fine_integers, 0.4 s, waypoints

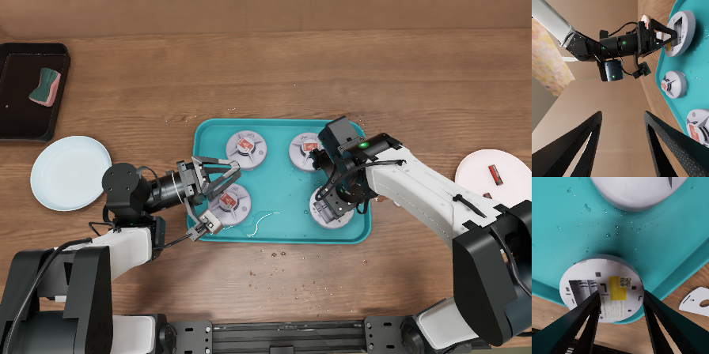R 270 -125 46, -2 -1 -100, 50 -87 0, 53. L 294 94 189, 30 -95 0, 12 4 -99, 54. Camera 63 35 809, 33 0 -94, -3 -100 -1
26976,-12460,4606,30319,8158,-264,5280,29357,9356,18887,-1825,20235,-19736,5381

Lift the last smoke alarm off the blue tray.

27176,-12465,5606,30331,8098,-320,1150,29372,9291,18976,-1705,20210,-19640,5466
